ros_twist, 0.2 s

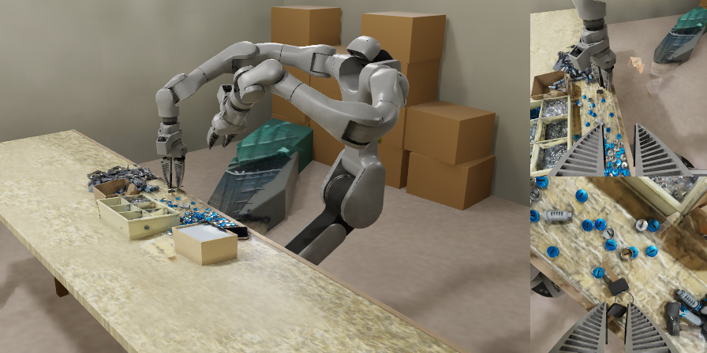R 598 -299 36, -1 1 -100, 85 -53 -1, 25. L 505 -8 270, 9 -71 -70, -99 -10 -3, 39. Camera 961 1686 797, -32 -88 -34, -94 34 0

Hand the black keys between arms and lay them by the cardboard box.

right_twist: {linear: {x: -0.035, y: 0.104, z: 0.179}, angular: {x: 0.17, y: -0.07, z: 0.26}}
right_gripper: {position: 0.021}
left_twist: {linear: {x: 0.000, y: 0.000, z: 0.000}, angular: {x: 0.00, y: 0.00, z: 0.00}}
left_gripper: {position: 0.040}
